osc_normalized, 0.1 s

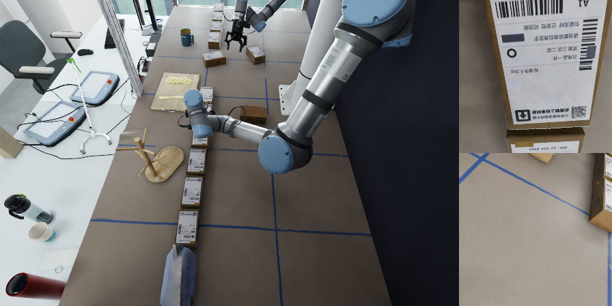R 416 -307 125, 13 56 -82, 90 28 34, 88. L 571 252 81, 0 -48 -88, 100 -1 0, 87. Camera 408 1111 1003, 1 -57 -82, -100 -3 1

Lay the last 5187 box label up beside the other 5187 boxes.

[0.001, 0.002, 0.000, 0.003, -0.001, 0.004, -1.00, 0.000, 0.000, 0.000, 0.000, 0.000, 0.000, -1.00]
